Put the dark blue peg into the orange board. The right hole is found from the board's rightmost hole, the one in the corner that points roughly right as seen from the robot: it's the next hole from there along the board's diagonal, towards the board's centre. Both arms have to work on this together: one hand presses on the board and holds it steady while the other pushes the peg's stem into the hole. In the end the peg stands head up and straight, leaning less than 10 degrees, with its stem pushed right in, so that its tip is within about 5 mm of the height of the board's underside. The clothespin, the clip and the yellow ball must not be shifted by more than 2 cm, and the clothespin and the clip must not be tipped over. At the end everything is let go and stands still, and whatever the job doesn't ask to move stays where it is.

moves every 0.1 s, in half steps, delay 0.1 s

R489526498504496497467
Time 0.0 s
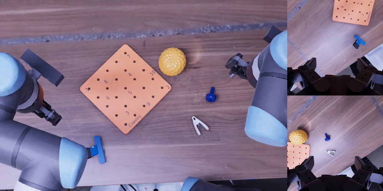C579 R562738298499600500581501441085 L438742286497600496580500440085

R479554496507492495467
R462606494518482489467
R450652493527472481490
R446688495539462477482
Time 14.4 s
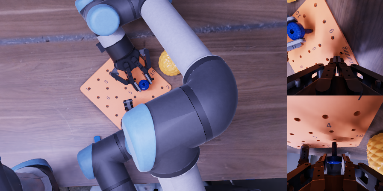C579 R500801312551553433580500560031 L489810292487593535524537410001

R500508502
R500506502
R500506502
R500504502
hold
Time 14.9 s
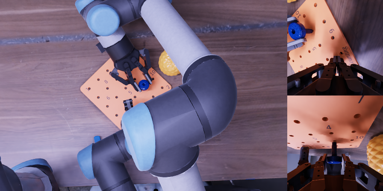C579 R500802312551553432580500560031 L489810292487593535524537410001

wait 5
R500500500
hold
R500502500
hold
R500504500
R500504500
R500504498
R500504498
R502506498
R502506498
R502508498
R500508498
R500510498
R500500500 L500502500
hold
R500498500
hold
R500496500 L500500500
R500494500
R500494500 L498498500
R500494500
R500494502 L498498500
R498494502 L500498500
R498494502 L500498500
R498496502
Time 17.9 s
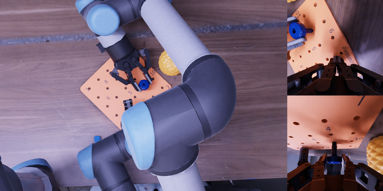C579 R500803312551553432580500560031 L489810292487593535524537410001

R500496500
hold
L500498500
hold
hold
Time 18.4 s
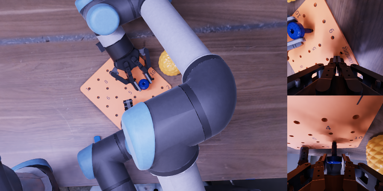C579 R500802312551553432580500560031 L489810292487593535524537410001

hold
L500498500
hold
hold
R500502500 L500496500
R500504500
hold
hold
R500504498
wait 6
L500498500
R500500498500500502490
hold
hold
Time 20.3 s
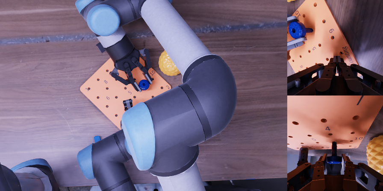C579 R500803312551553432580500560031 L489809291487593535524537410001

hold
L500500500
R498496502
R498496502
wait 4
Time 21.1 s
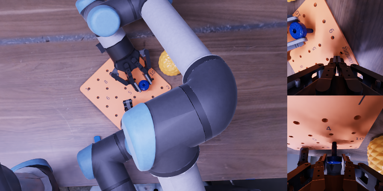C579 R500803312550554433580501560031 L489809291487593535524537410001

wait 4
R502502500
R502502498
R502504498
R502504498
R500504500
R500504500
R500506500
R500506500
R500506500
R500508500 L500500500
R502508498 L500500500
R502510498 L500502500
R502510498 L500502500
R502512498
R502510498
R500500500
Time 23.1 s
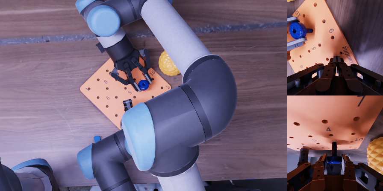C579 R500803312550554433580501560031 L489810291487593535524537410001

hold
hold
hold
hold
hold
R500500500 L500500500
R500496500
R500496500
R500494500
R500496500
R500496500
R500496500 L500498500
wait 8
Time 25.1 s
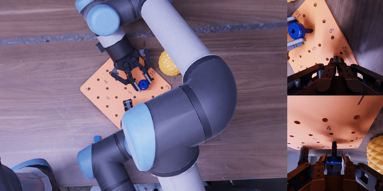C579 R500803312551554433580500560031 L489810291487593535524537410001

hold
hold
hold
hold
hold
R502502500
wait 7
R500502500
hold
R500504500 L500498500
R500504500
R500504500
R500506500
R500506500
R500506500 L500496500
R500506498
R500506498
R500506498
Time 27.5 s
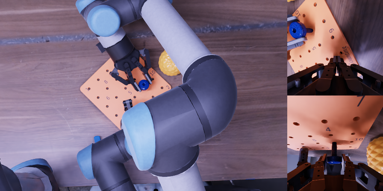C579 R500803312551554433580500560031 L489810291487593535524537410001

R500506500 L502498502
R500500500
hold
hold
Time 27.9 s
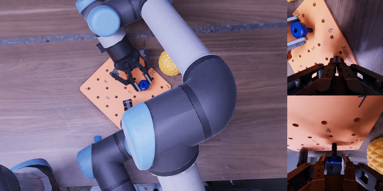C579 R500803312551554433580500560031 L489809291487593535524537410001

hold
R500496500
R500492500
R500492500
R498490500
R498490500
R498492500 L500502502
R498492500
R498492500
R498494500
R498494500
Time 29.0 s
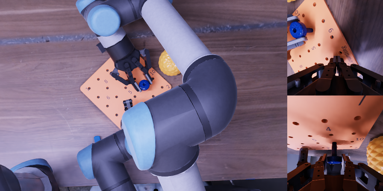C579 R501803312551553432580501560031 L489809291487593535524537410001

R498496500
hold
hold
hold
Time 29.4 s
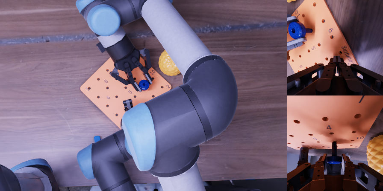C579 R500802312551554432580501560031 L489809291487593535524537410001

hold
L500502500
hold
R500502502
R503502504502500502490
R503502504 L500504500
R503502504
R504502501
R504502501
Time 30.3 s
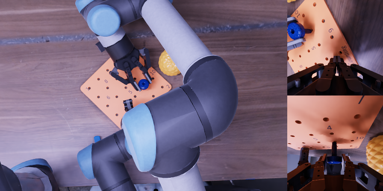C579 R500802312550555433580500560031 L489809291487593535524537410001

R504502499
hold
hold
hold
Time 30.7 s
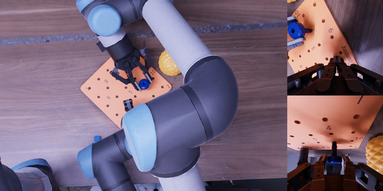C579 R500803312550555433580500560031 L489810291487593535524537410001

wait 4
R500502500
hold
hold
R500504500
R500504500
R500504500
R500504500
R500506500
R500506500
R500506500
R500506500
R500506500
R500500500
hold
R500498500
hold
R500496500
R500494500
R500492500
R500492500
R500492500
R498492502
R498492502
R498492502
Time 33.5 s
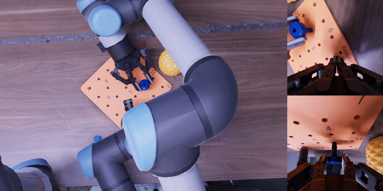C579 R501803312550554433580501560031 L489810292487593535524537410001

R498492502
R498494502 L498500498
R500496500
hold
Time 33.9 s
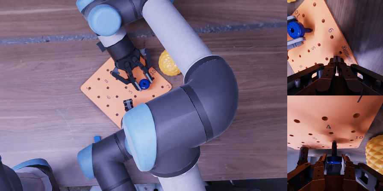C579 R501802312550555433580501560031 L489810292487593535524537410001

hold
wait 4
R500502500498500498490
R500504500497500496490
hold
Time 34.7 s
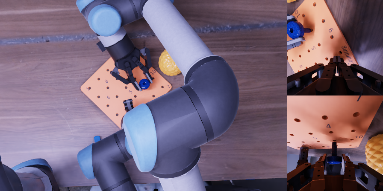C579 R501802312550555433580500560031 L489810292487593535524537410001

R500506500495500495490
R500506500
R500506500 L498500498
R498504500
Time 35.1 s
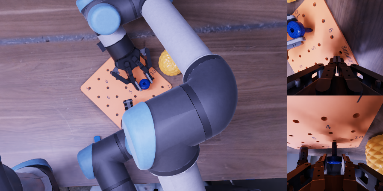C579 R501802312551553432580500560031 L489810292487593535524537410001

hold
hold
L498500498
hold
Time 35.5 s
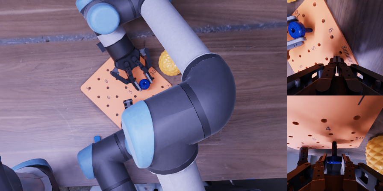C579 R501803312551552432580500560031 L489810292487593535524537410001

L498498498
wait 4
R502500500
hold
R502502500 L500500500
hold
hold
R500502500 L500500500
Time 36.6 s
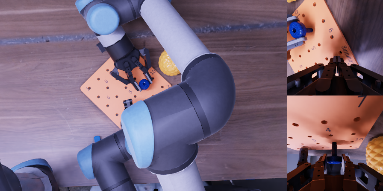C579 R501803312551552432580500560031 L489810291487593535524537410001

L500502500
R500502500 L500502500
R500504500
R500506500
R500508500
R502508500
R502508500
R502508500
R500510500
R500508500
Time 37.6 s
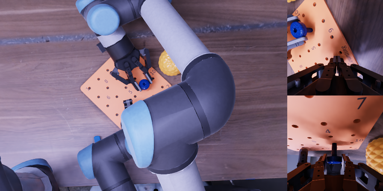C579 R501804312551552432580500560031 L489810291487593535524537410001

R500508500 L500500500
R500508500
R500508500
R500506500
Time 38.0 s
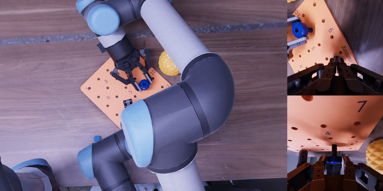C579 R501805312551552432580500560031 L489810291487593535524537410001

R500506500
R500504500
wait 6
R500504500500500500522
R500504500500500500522
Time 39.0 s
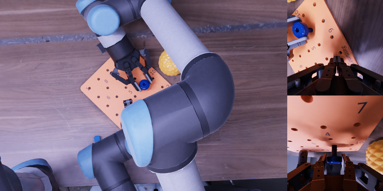C579 R501805312551552432580500560031 L489810292487593535524537410001

R500504500500500500522
R500504500500500500522
R500504500500500500516
hold
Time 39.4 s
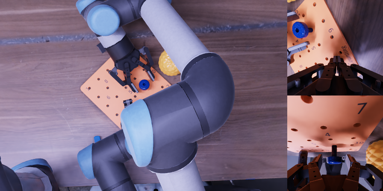C579 R501805312551552432580500560052 L489810292487593535524537410001

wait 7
R498484502 L500484500
R497468505 L500470500
R492440512 L500442498
R487414517 L499418496
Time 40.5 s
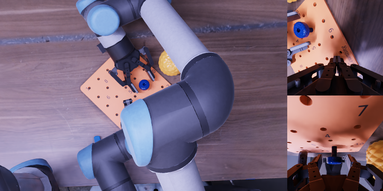C579 R501805312552552432580500560052 L489808291487593535524537410001

R485402519 L501408496
R483398519 L503404495
R487416517 L503420495
R488432512 L503438495
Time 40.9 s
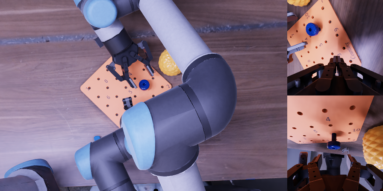C579 R499795314552551432580500560052 L489799291487593535524537410001

R492454510 L502458498
R493468505 L502474498
R494480503 L502486500
R494486503 L502492500
